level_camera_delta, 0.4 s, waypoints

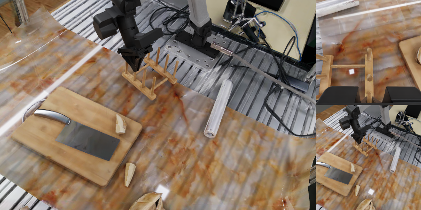R 11 695 666, 41 82 -40, -70 0 -72, 7. Camera 800, 10 80 59, 99 -13 0

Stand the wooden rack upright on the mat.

R508442476493501511493
